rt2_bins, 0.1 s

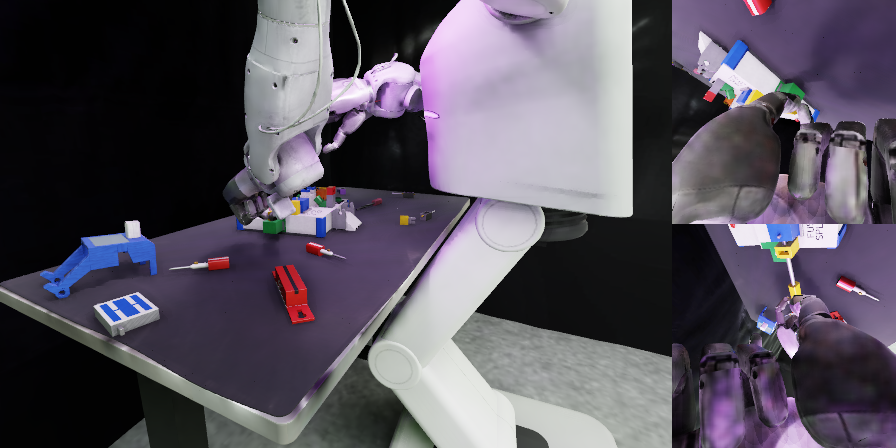R 392 108 224, 53 23 -81, -56 -62 -55, 53, tips -44 -63 202, -42 -126 201, -18 -75 99, 1 -78 90, 19 -87 80. L 424 236 72, 15 -51 -84, 97 25 2, 2, tips -37 90 190, -37 99 190, -17 75 101, 3 76 93, 21 82 84. Camera -30 775 243, 47 -85 -26, -88 -48 0

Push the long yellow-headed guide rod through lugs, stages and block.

0 128 128 128 128 128 128 105 128 128 128 128 128 128 128 128 128 128 128 128 128 128 128 128 127 128 128 128 128 245 128 128 128 128 128 128 128 128 128 128 128 128 128 128 128
